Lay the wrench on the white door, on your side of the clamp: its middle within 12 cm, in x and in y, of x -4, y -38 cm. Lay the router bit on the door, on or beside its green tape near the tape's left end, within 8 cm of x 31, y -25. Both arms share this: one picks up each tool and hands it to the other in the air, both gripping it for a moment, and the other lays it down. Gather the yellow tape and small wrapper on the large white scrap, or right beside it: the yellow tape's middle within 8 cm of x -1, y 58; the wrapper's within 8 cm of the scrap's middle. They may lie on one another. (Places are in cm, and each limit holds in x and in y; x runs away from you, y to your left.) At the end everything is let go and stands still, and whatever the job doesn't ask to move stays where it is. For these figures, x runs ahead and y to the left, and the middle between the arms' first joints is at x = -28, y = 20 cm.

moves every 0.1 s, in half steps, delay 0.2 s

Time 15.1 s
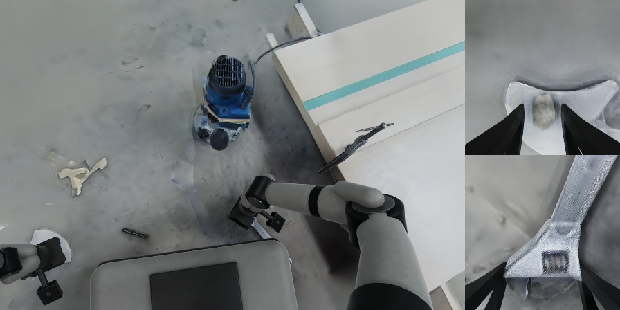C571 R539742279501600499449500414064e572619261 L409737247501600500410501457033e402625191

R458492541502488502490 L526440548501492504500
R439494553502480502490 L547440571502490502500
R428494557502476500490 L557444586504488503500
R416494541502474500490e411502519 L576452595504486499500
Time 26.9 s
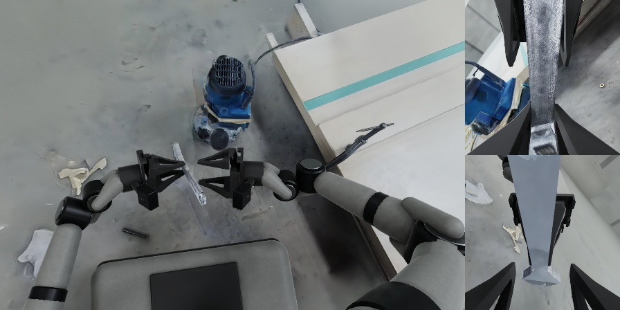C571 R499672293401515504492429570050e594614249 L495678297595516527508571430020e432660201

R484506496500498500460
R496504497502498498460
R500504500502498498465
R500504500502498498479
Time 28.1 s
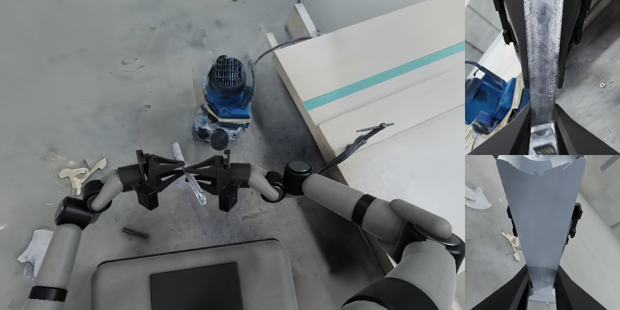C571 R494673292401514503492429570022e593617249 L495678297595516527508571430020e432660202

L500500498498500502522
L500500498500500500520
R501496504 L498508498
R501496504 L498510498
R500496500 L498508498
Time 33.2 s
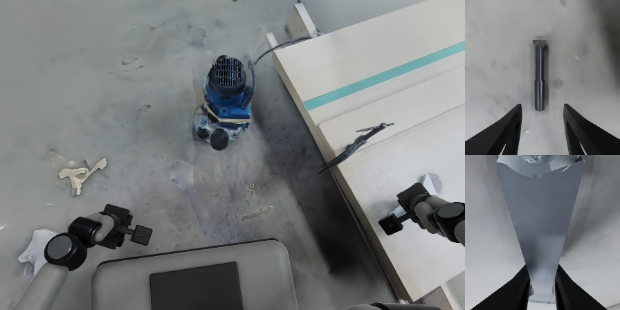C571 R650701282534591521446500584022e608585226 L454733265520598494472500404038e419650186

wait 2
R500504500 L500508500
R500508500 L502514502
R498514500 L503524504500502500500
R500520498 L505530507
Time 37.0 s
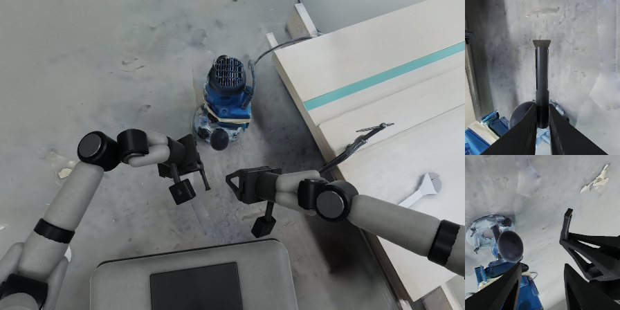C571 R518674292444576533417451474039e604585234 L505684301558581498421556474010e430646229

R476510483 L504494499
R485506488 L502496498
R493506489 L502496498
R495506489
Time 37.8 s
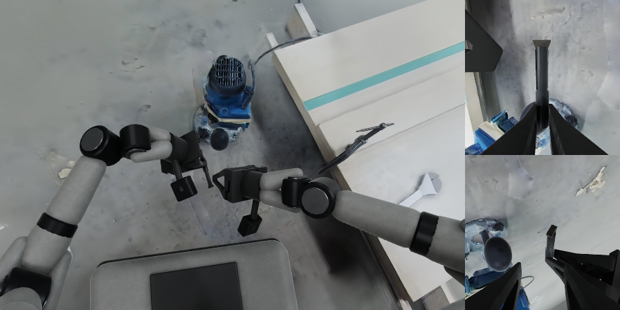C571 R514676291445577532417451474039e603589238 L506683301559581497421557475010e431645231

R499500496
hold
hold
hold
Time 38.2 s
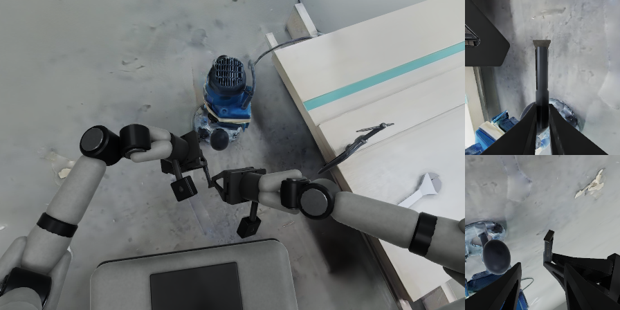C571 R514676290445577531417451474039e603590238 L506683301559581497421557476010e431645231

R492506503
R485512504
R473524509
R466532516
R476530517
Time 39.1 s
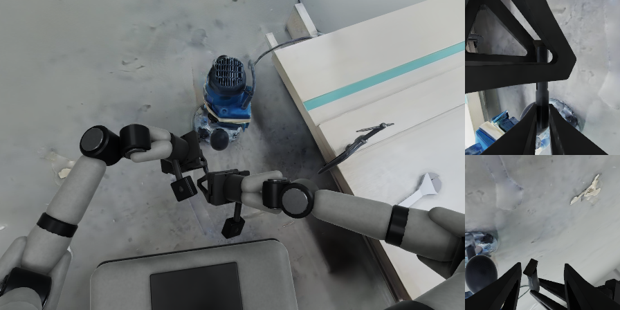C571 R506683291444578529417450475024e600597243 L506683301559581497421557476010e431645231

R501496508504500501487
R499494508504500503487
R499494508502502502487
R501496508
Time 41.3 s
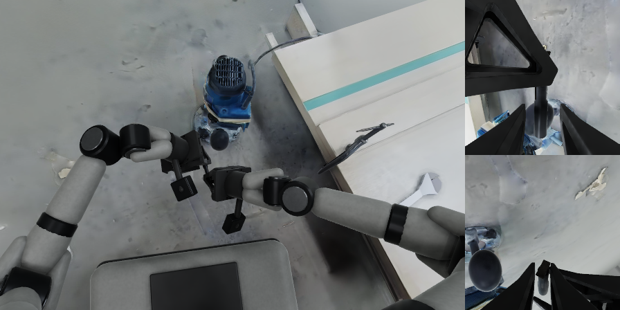C571 R507683293444577531417450475014e600597243 L506682300560580497422558475031e430644231

R533500506500512498490 L408478506501486508506
R554498517501524496490 L396492509500476512506
R582494539501544492490 L398524509498460516507
R598492553499556490490 L406550508496450518505
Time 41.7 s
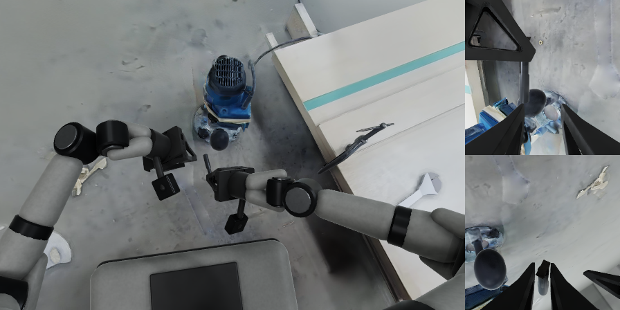C571 R512683294446577535416450480014e601595241 L492676301558581502423556471035e423641226

R613490563499566490490 L416566507493440519507
R618488568497570490490 L420568512491436521505
R618486568497572490490 L424568512487434521507
R618484570497570492490 L424566514487434519505
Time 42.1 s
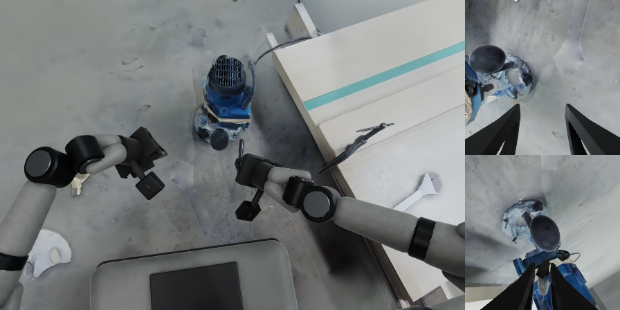C571 R532681306471580553412456519014e604591236 L476686304543588519434545440043e418644214

R614490569495568491490 L423564516486434518506
R613496575493570491490 L424564514484434516505
R612512583489568489490 L429558517482434512507
R600522586487564490490e482556546 L431560515480434512505
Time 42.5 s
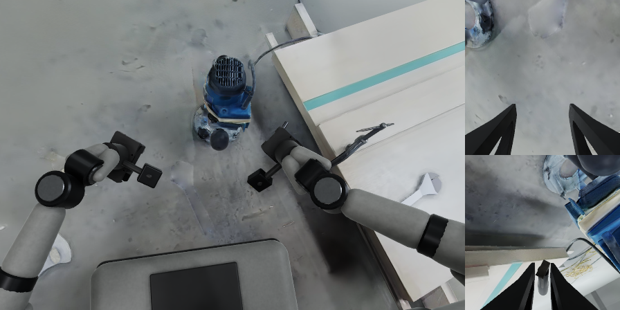C571 R555678321504582557430462560014e604592238 L460698308521594527465533412050e422650209

R593532593487562492490e468572558 L434566514477434509506
R591544591483562494490 L438562514477436505505
R580556585480558495490 L433554519479434503507
R564552585484550498490 L432550523482434502505
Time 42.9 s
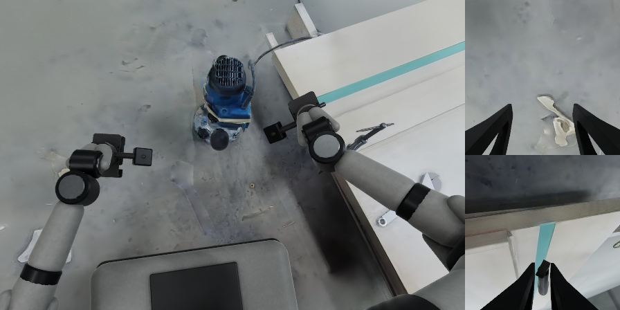C571 R577682340533585541461473588014e597602248 L445712311504598517508517402057e430655212

R538552567490534501490 L441554521482440500500
R524556549492524501490 L443556521484446498500e535484573
R509550523492512501490 L461552519490460497500e530480564
R497538510 L471546518494472497500
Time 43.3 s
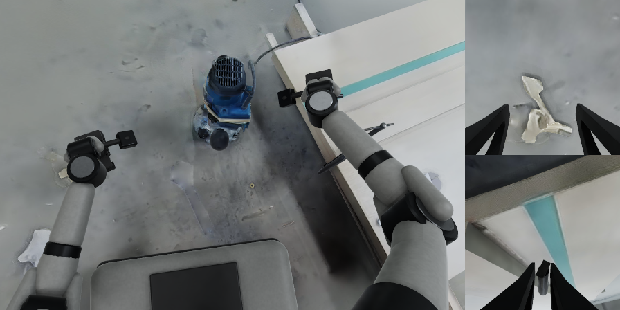C571 R590691356543587524487479597014e584613260 L433725313499600502548503412061e438656223

R494518503 L488536513498486498500
R500506502 L499526508
L501512504
R508500501 L497502504
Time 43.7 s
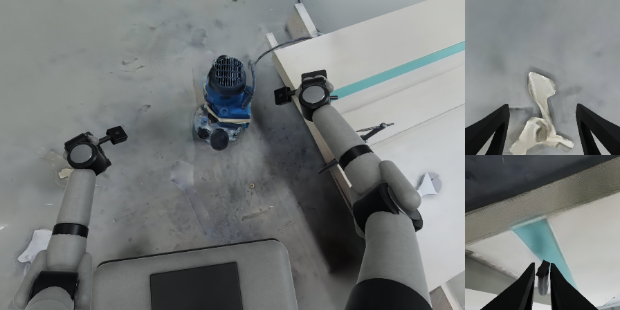C571 R588696357542588521489482598014e577617263 L430734315499600500558500419061e442654231

R508500499 L496496503
R508500499 L496496503
L496496503
L496498503
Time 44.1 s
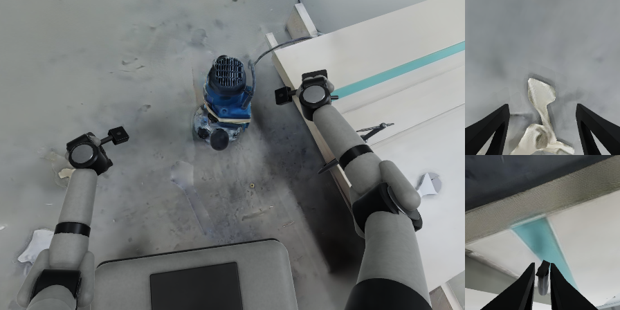C571 R589696357543588521489482598014e577617263 L430734315500600500558500419061e443654231

L497496504
hold
hold
hold
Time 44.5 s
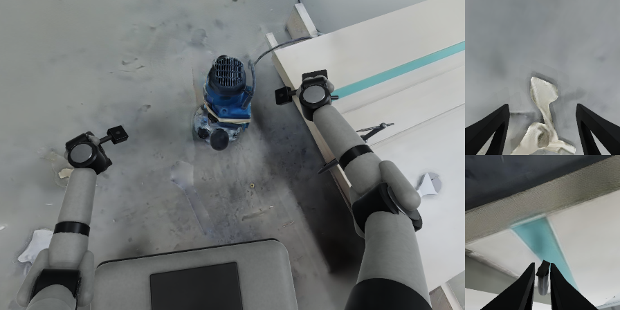C571 R589696357543588521489482598014e577617263 L429734315500600500558500419061e443653232

R502504498 L502508500498498500500
R500510500 L504514501
R500520500 L506522503
R496530499 L506528503502498502500
R492530499 L504528503
R492526499 L506524501
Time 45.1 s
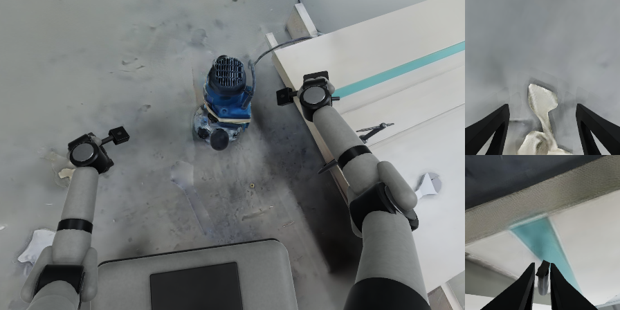C571 R590699357544587521490482598014e575618264 L430738315500600500560500420061e445653234

R492514501 L501512504
R494506501 L497504504
R494502501502498500523 L498500502500502500464
R496502501500498500523 L498500500500500500464
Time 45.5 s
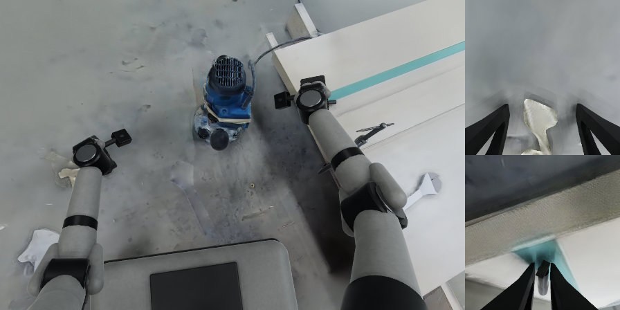C571 R590703356544588521490482598014e573620264 L431741315500600500560500420061e447652236

R496502499500500500520 L498500500500500502477
R495504495 L498500500500500502495
R495504495 L498502498500500500495
R499504496 L498500500500500500495
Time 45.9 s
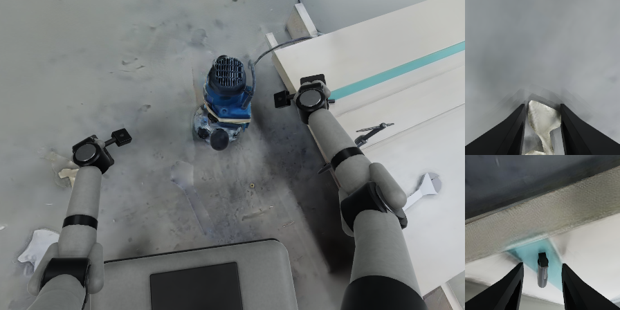C571 R590702357544587523489480597035e573620264 L431741316500600500560500420031e447652236

R501504496 L500500500500500500505
R498504498
R498502498
R496502497
hold
R500504498
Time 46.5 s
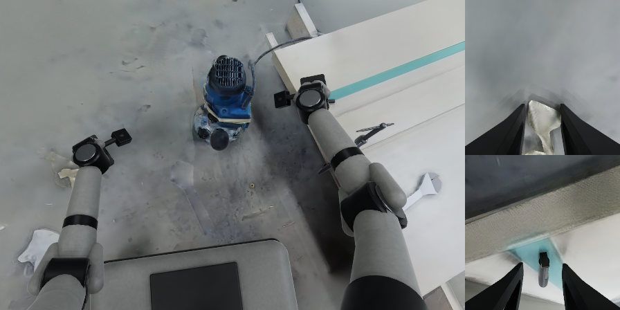C571 R590702357544587522489481598036e573620264 L431741316500600500560500420031e447652236

R500504498
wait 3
R498494500 L500492498
R496486499 L498482500
R493468493 L495466491
R489450494 L489460474
R483426490502498502500 L479458445
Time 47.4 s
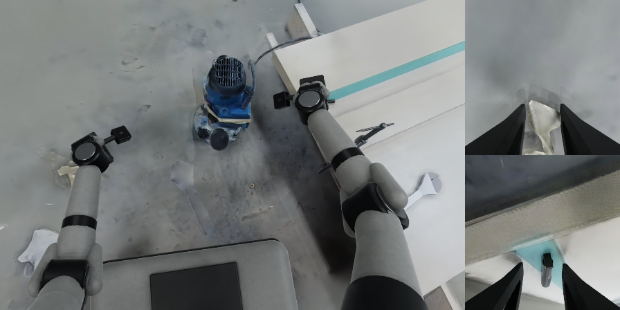C571 R588702355544588520489483598036e576619263 L430736317500600502560502420031e444653232

R480408485 L470456423
R469402474504498503500 L457466394
R462408463503498504500 L450476376
R462420463501498504500 L443496365494498501500
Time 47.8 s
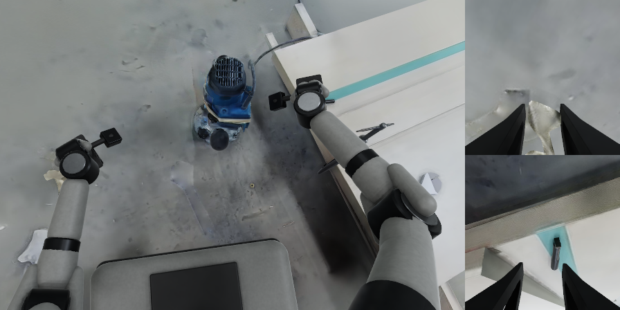C571 R581690349541589519488484598036e584612259 L425725306499600504559503419031e435656217

R470426470502498502500 L439506363494496501500e441482381
R482442484 L454522371494498499500e453478393
R487456490504500503500 L451530383
R498472500 L464540409
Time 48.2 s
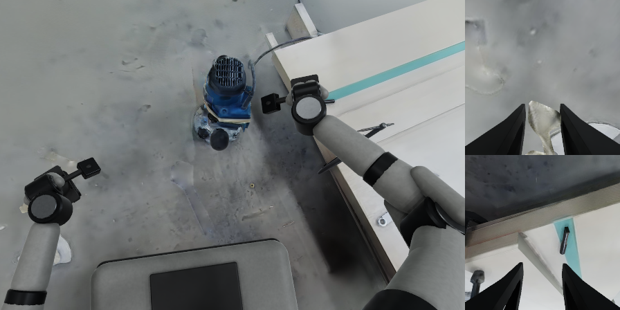C571 R573679341538591519487485598036e590605256 L415724282501600501561501421031e426656196

R503480504 L481548429
R503482508 L497546459
R503484508 L497540479
R503484508 L501530494
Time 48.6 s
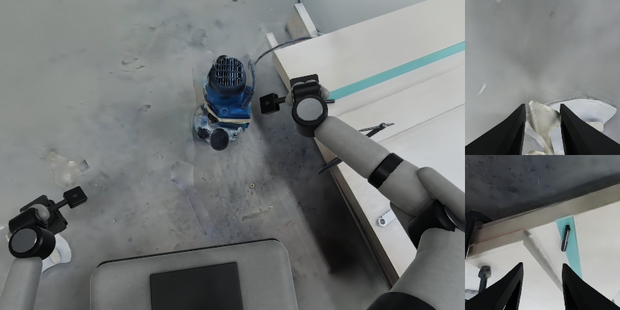C571 R572678340537591519487485598036e591603255 L409732268499600500561501421031e425655185

R503482508 L508520499
R503486508 L510510503
R499492504 L508504503
L508502503
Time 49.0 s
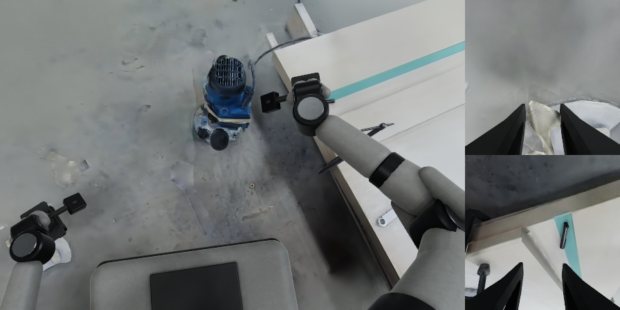C571 R573676341537591520487484598036e591602255 L407736267498600500561501421031e425656184

L510502503
L510502501
L508502501
L506500501
L506500501
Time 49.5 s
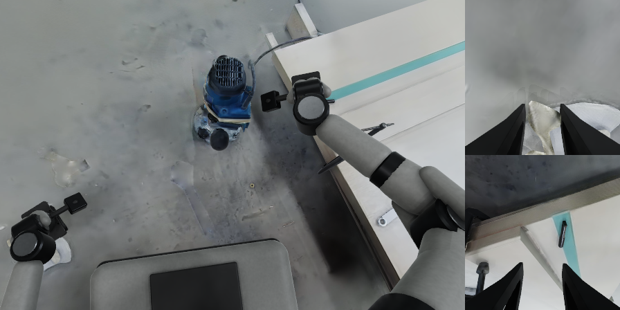C571 R573676341537591520487484598036e591602255 L408736267499600500561501421031e426656184

hold
hold
hold
hold
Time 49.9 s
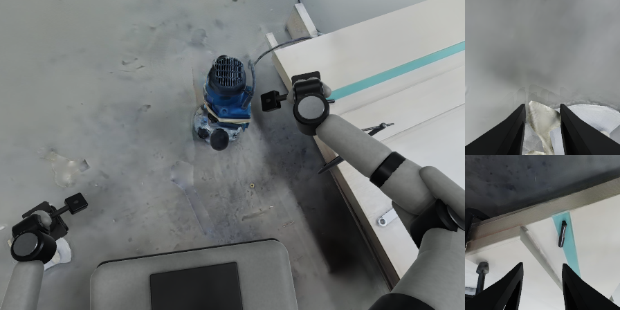C571 R573676341537591520487484598036e591602255 L408736267499600500561501421031e426656184

L500502498500500500521
L500502498500500500521
L500500500500500500514
hold
hold
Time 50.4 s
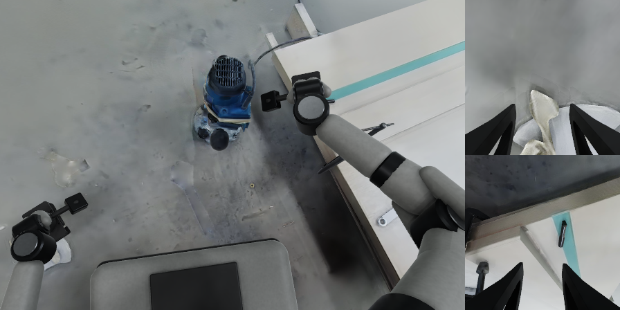C571 R573676341537591520487484598036e591602255 L408736267499600500561501421050e426656184

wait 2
L500492500
L500482500
L498462502
L492448499
L485426504
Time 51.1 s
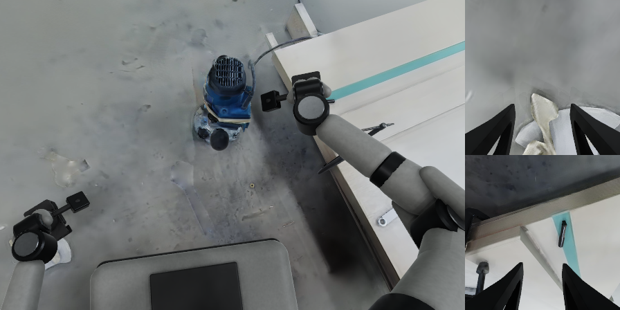C571 R573676341537591520487484598036e591602255 L410734268500600501560501420050e425655184

L489416507
L491420509
L491428509e455456508
L493448505e454456510
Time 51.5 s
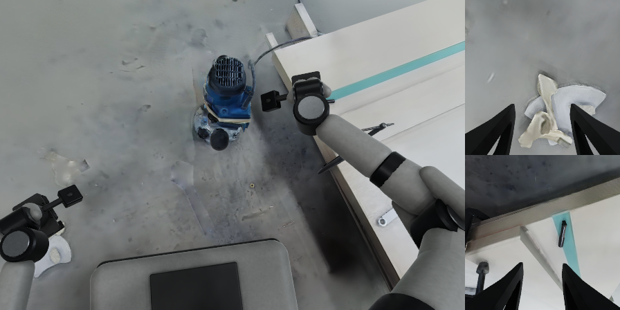C571 R573676341537591520487484598036e591602255 L409718270500600501560501420050e420651183

L487458508
L489476507
L494488501
L494494499e492490503
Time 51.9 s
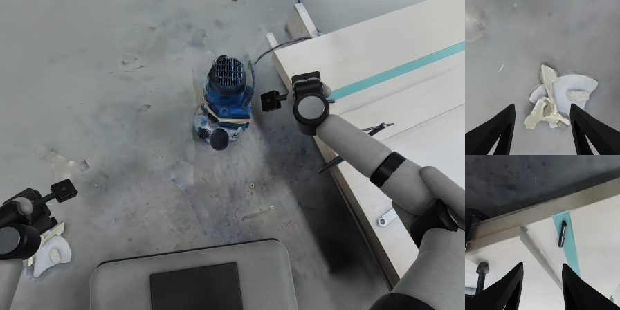C571 R573676341537591520487484598036e591602255 L409711271500600501560501420050e415646184

L494494499e492490503
L494494501
L494494503
L496494503
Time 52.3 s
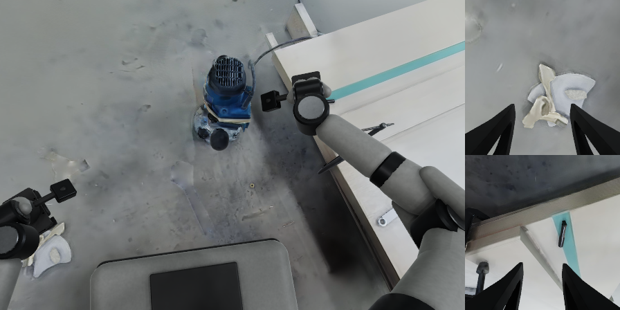C571 R573676341537591520487484598036e591602255 L409711271501600500560499420050e415645184

L498496502
hold
hold
hold
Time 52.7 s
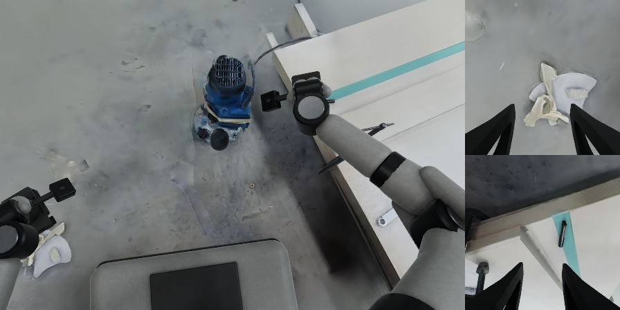C571 R573676341537591520487484598036e591602255 L409711271500600500560500420050e414645184

hold
hold
hold
hold
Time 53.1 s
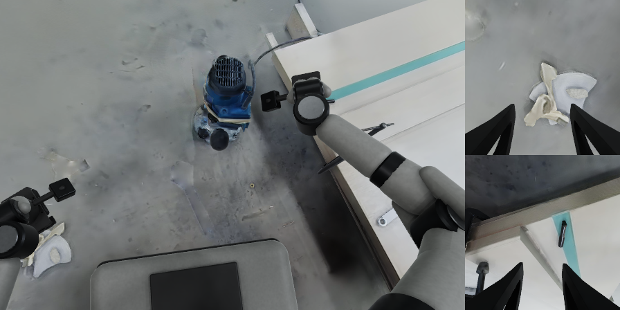C571 R573676341537591520487484598036e591602255 L408711271500600500560500420050e414645184

hold
hold
hold
hold
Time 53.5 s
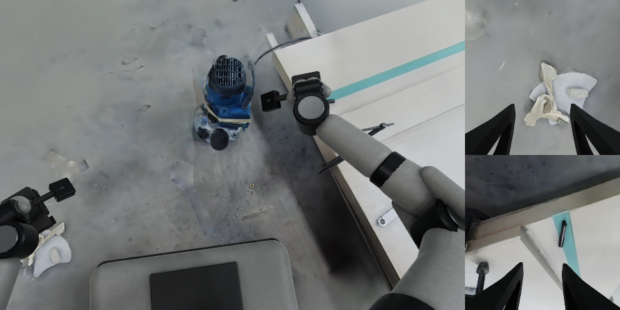C571 R573676341537591520487484598036e591602255 L408711271500600500560500420050e414645184

hold
hold
hold
hold
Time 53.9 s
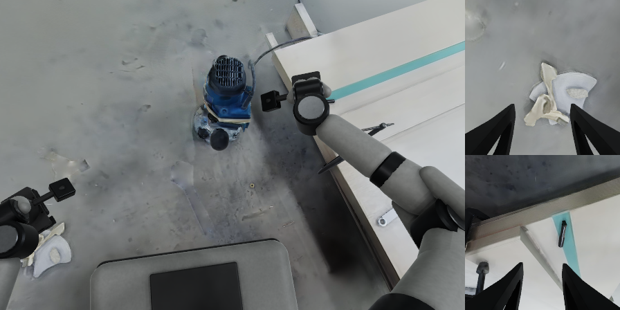C571 R573676341537591520487484598036e591602255 L408711271500600500560500420050e414645184

done
